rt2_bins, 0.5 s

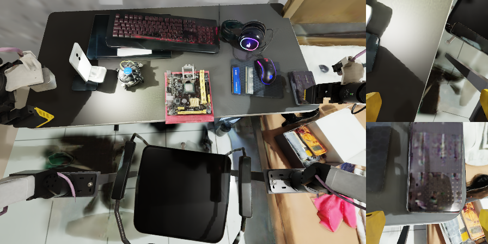R 296 -501 92, 48 -8 -88, 5 -99 12, 92. L 227 367 187, 8 -23 -97, -93 -38 1, 94. Camera 56 5 547, 29 -2 -96, -1 -100 1

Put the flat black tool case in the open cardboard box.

0 131 132 128 126 127 127 4 128 128 128 128 128 128 0
